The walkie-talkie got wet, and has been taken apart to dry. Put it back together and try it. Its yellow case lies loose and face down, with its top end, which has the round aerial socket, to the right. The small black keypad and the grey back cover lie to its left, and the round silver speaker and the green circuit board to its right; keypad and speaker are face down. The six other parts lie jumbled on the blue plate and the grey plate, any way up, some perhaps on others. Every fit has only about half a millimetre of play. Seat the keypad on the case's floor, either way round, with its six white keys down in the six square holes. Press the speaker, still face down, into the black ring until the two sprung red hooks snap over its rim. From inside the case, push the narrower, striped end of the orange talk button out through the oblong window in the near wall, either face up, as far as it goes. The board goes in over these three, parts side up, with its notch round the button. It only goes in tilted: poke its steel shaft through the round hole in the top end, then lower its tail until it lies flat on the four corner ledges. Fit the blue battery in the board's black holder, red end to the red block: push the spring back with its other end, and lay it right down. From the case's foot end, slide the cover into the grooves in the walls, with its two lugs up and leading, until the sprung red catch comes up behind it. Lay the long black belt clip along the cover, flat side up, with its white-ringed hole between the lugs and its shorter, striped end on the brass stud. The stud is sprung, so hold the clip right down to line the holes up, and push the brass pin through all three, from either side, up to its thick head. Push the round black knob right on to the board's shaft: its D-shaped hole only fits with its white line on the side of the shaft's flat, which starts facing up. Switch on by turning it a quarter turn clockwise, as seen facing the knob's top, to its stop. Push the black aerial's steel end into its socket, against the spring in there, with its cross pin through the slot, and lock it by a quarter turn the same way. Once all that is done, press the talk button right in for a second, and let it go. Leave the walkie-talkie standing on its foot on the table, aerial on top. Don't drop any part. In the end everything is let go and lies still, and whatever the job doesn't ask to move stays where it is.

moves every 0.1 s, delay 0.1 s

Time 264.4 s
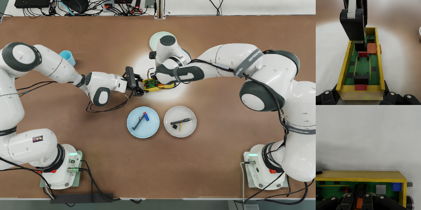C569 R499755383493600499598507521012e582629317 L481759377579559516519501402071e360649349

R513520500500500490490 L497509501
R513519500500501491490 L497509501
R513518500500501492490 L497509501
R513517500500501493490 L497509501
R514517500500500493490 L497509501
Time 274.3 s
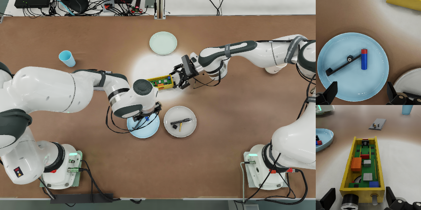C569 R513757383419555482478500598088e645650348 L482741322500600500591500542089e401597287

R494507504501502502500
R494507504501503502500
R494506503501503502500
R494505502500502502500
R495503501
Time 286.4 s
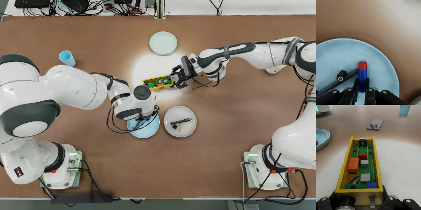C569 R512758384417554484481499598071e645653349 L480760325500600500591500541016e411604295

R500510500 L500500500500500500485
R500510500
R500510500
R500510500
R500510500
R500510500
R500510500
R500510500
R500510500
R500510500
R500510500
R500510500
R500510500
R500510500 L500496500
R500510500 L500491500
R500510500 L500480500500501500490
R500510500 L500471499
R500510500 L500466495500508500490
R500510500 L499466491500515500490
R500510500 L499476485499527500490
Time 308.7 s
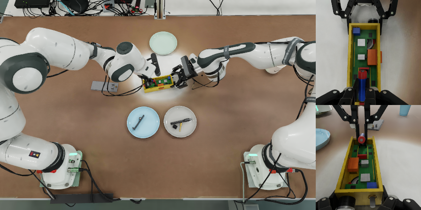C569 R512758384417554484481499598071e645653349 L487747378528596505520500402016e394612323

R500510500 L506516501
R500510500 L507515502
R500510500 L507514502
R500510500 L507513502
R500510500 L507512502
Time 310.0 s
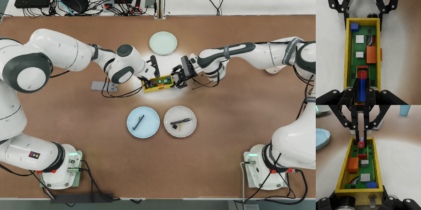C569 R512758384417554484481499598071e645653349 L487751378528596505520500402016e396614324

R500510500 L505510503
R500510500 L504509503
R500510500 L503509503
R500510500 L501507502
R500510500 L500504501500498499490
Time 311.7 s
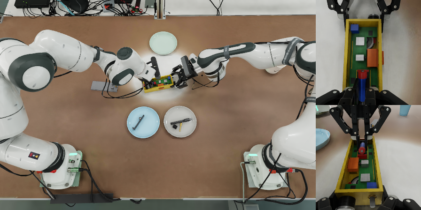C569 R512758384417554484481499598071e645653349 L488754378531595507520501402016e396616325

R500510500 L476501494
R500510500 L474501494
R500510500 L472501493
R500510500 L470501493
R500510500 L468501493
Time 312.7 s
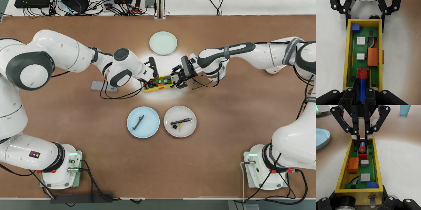C569 R512758384417554484481499598071e645653349 L487753378534594508521500402016e395616326

R500510500 L471502493499502504490
R500510500 L471502493499502504490
R500510500 L471502493499502504490
R500510500 L469502492499502504490
R500510500 L468502491499502504490
R500510500 L466502491499502505490
R500510500 L464502490499501505490
R500510500 L463502489499501505490
R500510500 L462502489498501505490
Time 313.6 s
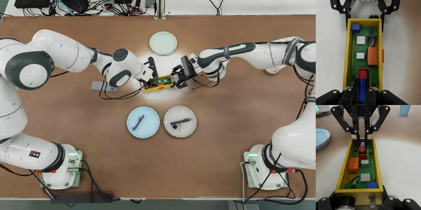C569 R512758384417554484481499598071e645654349 L486753378534594508522501402016e394616326

R500510500 L463502489498502505490
R500510500 L464502489498502505490
R500510501 L465502490499502506490
R501510501 L465502491499501506490
R501510502 L466502491499501506490
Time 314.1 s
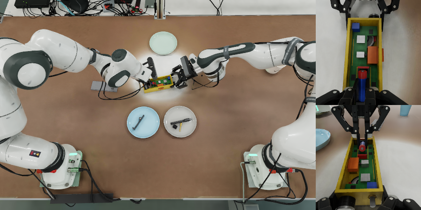C569 R511758384417554484480499598071e645654349 L486753378535594508521500402016e394615326

R501510502 L466502491499501506490
R501510502 L466502491499501506490
R501510502 L466502491499501506490
R501510502 L466503491498501509490
R501510502 L466504491497501511490
R501510502 L466505491497501514490
R501510502 L466505491496501517490
R502510502 L466506491496500518490
R502510502 L466506492496500518490
R502510502 L466506492496499518490
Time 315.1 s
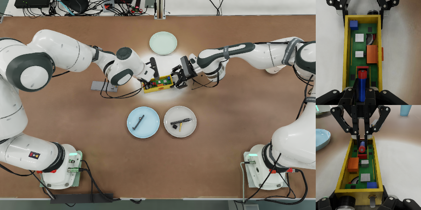C569 R511758384417554484480499598071e645654349 L486754377526596506520501402016e397615325

R502510502 L467506492496499517490
R502510502 L467506492496499517490
R502510502 L467507492495499517490
R503510503 L468507493495499517490
R504510504 L469507495495499517490
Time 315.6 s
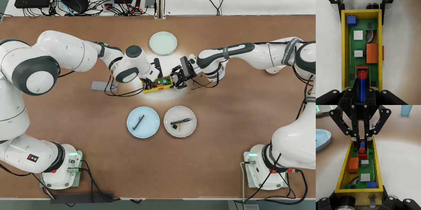C569 R510758383417553483480499598071e645654349 L485755376514599503520501402016e401616323

R505510506 L470507496496500517490
R506510506 L470507497496500517490
R506510506 L474509497496500514490
R506510506 L477511497497500511490
R506510506 L480513497497500509490
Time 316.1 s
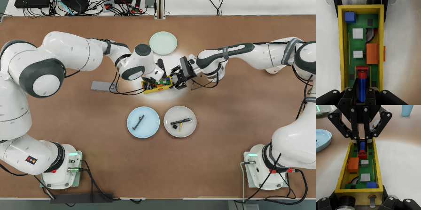C569 R510758382417553483479499598071e644654349 L484756376503600501520501402016e404617322

R506510506 L483515497498500508490
R506510506 L483515497498500507490
R506510506 L485517497497500506490
R506510506 L487519497497500505490
R506510506 L489520497497500505490
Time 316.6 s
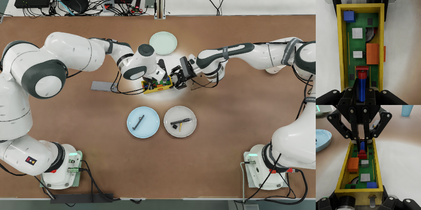C569 R510758382417553483479499598071e644654349 L484756376500600502520502402016e406618322

R506510506 L491522497497500505490
R506510506 L493524497497500505490
R506510506 L494525497497500504490
R506510506 L494525497497500504490
R506510506 L492525497497500503490
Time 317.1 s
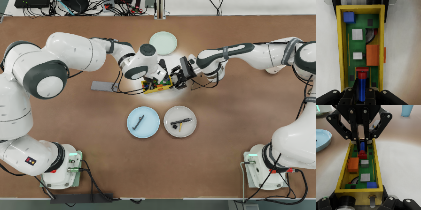C569 R510758382417553483479499598071e644654349 L485756376499600502520502402016e406618322

R506510506 L492525497497500503490
R506510506 L492525497497500503490
R506510506 L492525497497500503490
R506510506 L492525497497500503490
R506510506 L492525497497500503490
R506510506 L492525497497500503490
R506510506 L495514498498500502515
R506510506 L498504499500500501515
R506510506 L499501499500500500515
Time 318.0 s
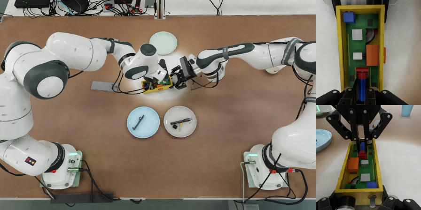C569 R510758382417553483479499598071e644654349 L485756376498600502520502402022e406618322

R506510506 L501498499500500500508
R505510506 L501492498
R505510506 L501488498
R505510506 L500478498
R505510506 L498468498
R505510506 L486460498499502497500
R505510505 L472454498499503495500
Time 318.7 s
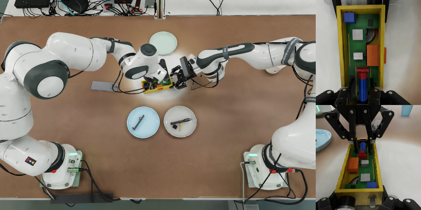C569 R510758383417553483480499598071e644654349 L486754377499600502520503402030e404617322

R505510505 L447458498498506492500
R505510505 L426465496498509490500
R505510505 L408476492498511487500
R505510505 L399483488499512486500
R505510505 L396487486500512486500
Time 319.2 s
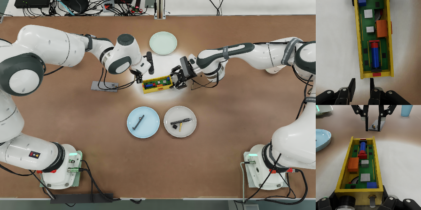C569 R510758383417553483480499598071e645654349 L464746382513599499509498400030e388608318

R505510505 L397489486501512486500
R505510505 L401490486502512487500
R505510505 L405491488503512487500
R505510505 L419494489504510490500
R505510505 L433497489504509492500e474488475
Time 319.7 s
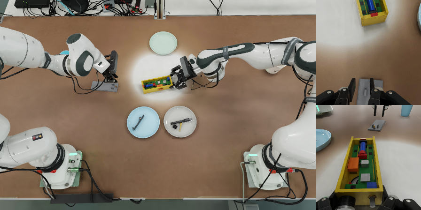C569 R510758383417553483480499598071e645654349 L428745382533594495494497400030e367601313

R505510505 L457500489503506495500e488491482
R505510505 L477500488502505498500
R505510505 L492498488501503500500
R505510505 L499496489
R505510505 L499496490
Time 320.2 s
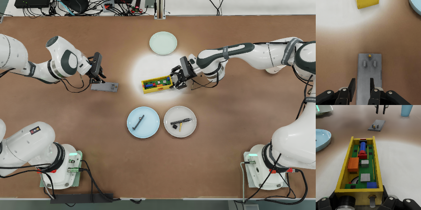C569 R510758383417553483480499598071e645654349 L417746382538592496490500401030e360600311

R505510505 L499496490
R505510505 L499496490
R505510505 L497496491
R505510505 L495496493
R505510505 L493496496
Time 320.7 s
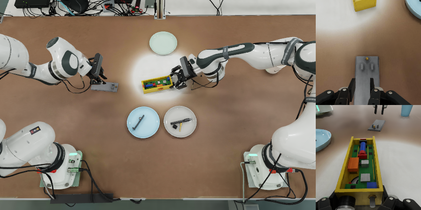C569 R510758383417553483480499598071e645654349 L418746379539592495488500401030e360600310

R505510505 L494496498
R505510505 L496498500
R505510505
R505510505
R505510505 L502501500
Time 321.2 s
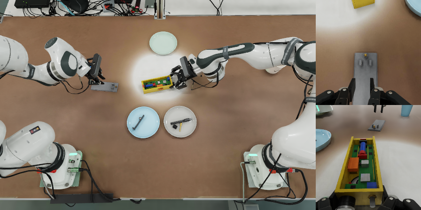C569 R510758383417553483480499598071e645654349 L416745379536593497489501401030e362598307

R505510505 L503501500
R505510505 L503501500
R505510505 L502501501
R505510505 L502500501
R505510505 L502500502
R505510505 L502500502
R505510505 L502500502
R505510505 L502500502
R505510505 L502500502
R505510505 L502500502
R505510505 L502501502
R505510505 L502501501
R505510505 L502502500
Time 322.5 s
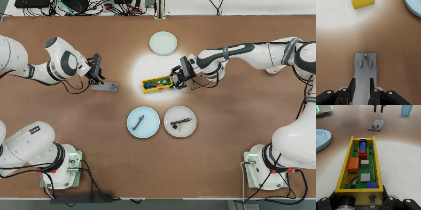C569 R510758383417553483480499598071e645654349 L416745379537593496489500401030e362598307

R505510505 L502502500
R505510505 L501501500
R505510505
R505510505
R505510505
R505510505
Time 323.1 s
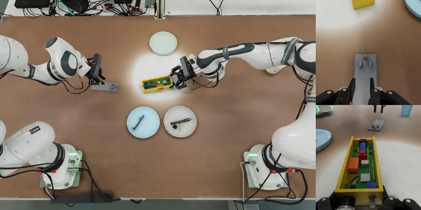C569 R510758383417553483480499598071e645654349 L417745379538593496489500401030e361599308

R505510505
R505510505 L504501500500500500520
R505510505 L508501500500500500520
R505510505 L513503499500500500520
R505510505 L517506498500500500507
R505510505 L520510498
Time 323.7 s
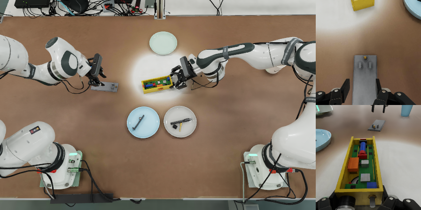C569 R510758383417553483480499598071e645654349 L419746378538592495488500401050e361599309

R505510505 L521513498
R505510505 L517518500
R505510505 L513522501
R505510505 L509523502
R505510505 L508522502
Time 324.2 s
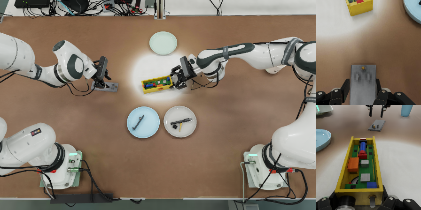C569 R510758383417553483480499598071e645654349 L425751377539592495487500401050e362602314

R505510505 L507519502
R505510505 L506516503
R505510505 L505513503
R505510505 L504511502
R505510505 L503509502501499503500
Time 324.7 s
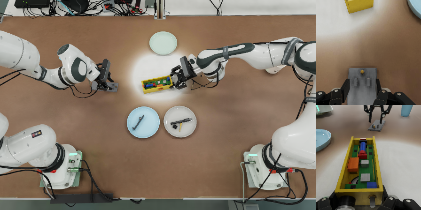C569 R510758383417553483480499598071e645654349 L427756377540592494488499401050e361606319

R505510505 L502508501501499503500
R505510505 L501507502501499503500
R505510505 L501506502
R505510505 L501505502
R505510505 L501505502
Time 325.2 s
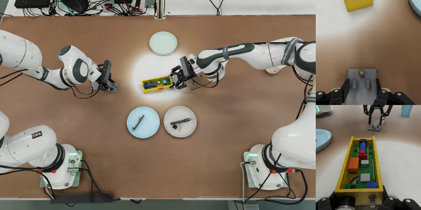C569 R510758383417553483480499598071e645654349 L427757377539592494487499401050e362607321

R505510505 L501504502
R505510505 L501504502
R505510505 L500503502
R505510505 L500503502
R505510505 L500503501
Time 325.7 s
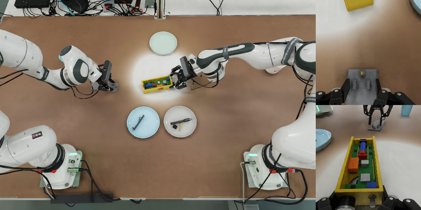C569 R510758383417553483480499598071e645654349 L427758377538592495488499401050e362607321

R505510505
R505510505
R505510505
R505510505
R505510505
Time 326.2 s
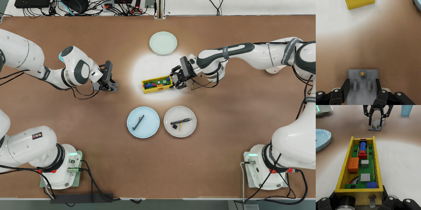C569 R510758383417553483480499598071e645654349 L428759377537593495489500401050e363607322

R505510505
R505510505 L500499500500500500460
R505510505 L500499500500500500460
R505510505 L500499499500500500460
R505510505 L500499499500500500466
R505510505 L500499499500500500469
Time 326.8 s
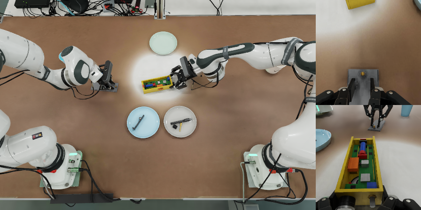C569 R510758383417553483480499598071e645654349 L428759377537593495489500401031e363607322

R505510505 L500499499500500500469
R505510505 L500499499500500500469
R505510505
R505510505
R505510505
R505510505
R505510505
R505510505
R505510505
R505510505
R505510505
R505510505
R505510505
R505510505
R505510505 L499495500
R505510505 L499491500
R505510505 L500481500
R505510505 L500471499
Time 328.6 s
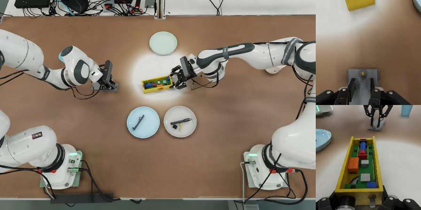C569 R510758383417553483480499598071e645654349 L428757378538592496489500401031e363606320

R505510505 L508463496500498501490
R505510505 L517458493499496503490
R505510505 L537462488499492504490
R505510505 L554467484499490505490
R505510505 L567477482499488505490
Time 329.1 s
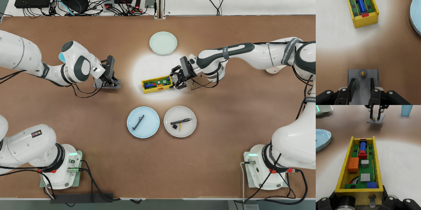C569 R510758383417553483480499598071e645654349 L438746376538592497495499400031e367602314

R505510505 L574484483499487505490
R505510505 L563492491500488504490
R505510505 L550499499501490503490
R505510505 L528503506501494502490
R505510505 L512507510501496501490
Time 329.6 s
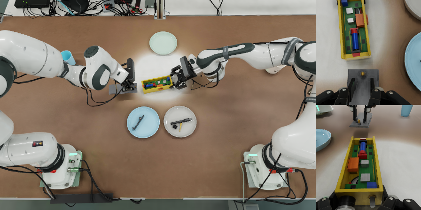C569 R510758383417553483480499598071e645654349 L462744368534594501509498400031e380600311

R505510505 L504507511
R505510505 L502506510
R505510505 L504505508
R505510505 L506504507
R505510505 L507503506
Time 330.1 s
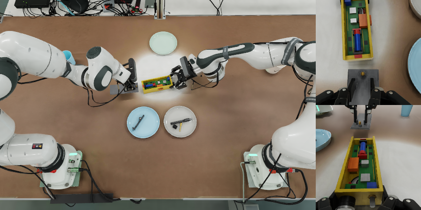C569 R510758383417553483480499598071e645654349 L461744369533594502511498401031e383601312

R505510505 L507503506
R505510505 L507503506
R505510505 L506503504
R505510505 L503502503
R505510505
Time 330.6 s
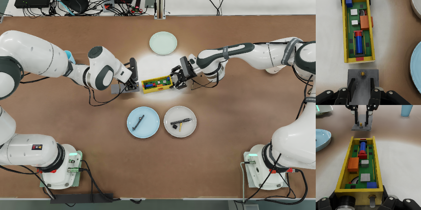C569 R510758383417553483480499598071e645654349 L463746371534594502511498401031e383602313

R505510505
R505510505
R505510505 L499498499
R505510505 L499498499
R505510505 L499498499
R505510505 L499498499
R505510505 L499498499
R505510505 L499498499
R505510505 L499498499
R505510505 L499498499
R505510505 L499498499
R505510505 L499498499
R505510505 L499498499
R505510505 L499498499
R505510505 L498498499
R505510505 L498499500
R505510505 L498499500
R505510505 L498500499
